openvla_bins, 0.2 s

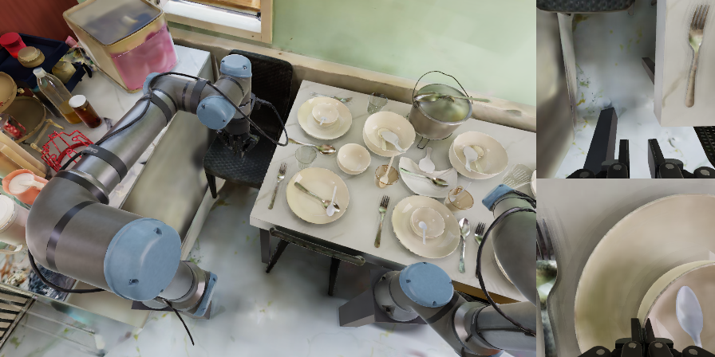R 816 240 993, 14 53 84, 94 19 -28, 3. L -96 -83 985, -5 60 80, 95 27 -15, 19. Camera 1049, 0 -49 -87

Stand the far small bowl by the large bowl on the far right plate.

128 128 129 129 128 128 69 128 128 128 128 128 128 55
